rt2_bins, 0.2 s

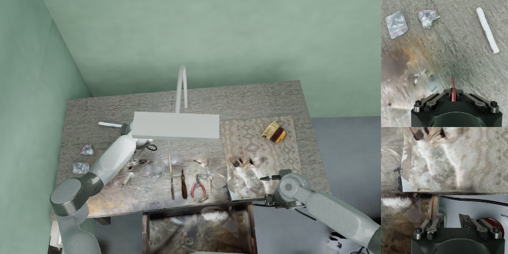R 392 -284 106, 8 5 -100, 15 -99 -3, 31. L 616 314 52, 13 32 -94, 94 -35 1, 8. Camera 65 9 1406, 45 3 -89, 5 -100 -1

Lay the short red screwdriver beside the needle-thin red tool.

0 128 128 128 128 128 128 164 125 120 131 128 128 123 255
